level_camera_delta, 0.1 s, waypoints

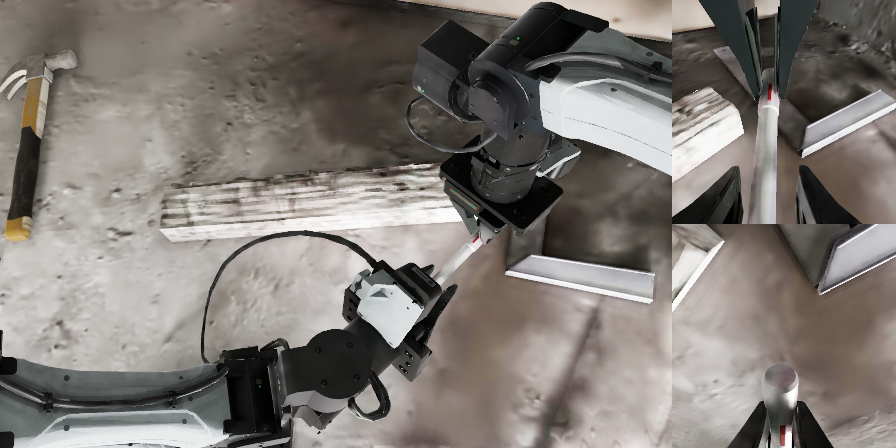R 51 599 249, -15 98 -16, 69 -1 -72, 14. L -6 607 192, 68 30 67, 70 1 -71, 30. Camera 715, -17 90 40, 98 18 0

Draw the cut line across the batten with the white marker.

R500500500499500500486 L499500500500500499492
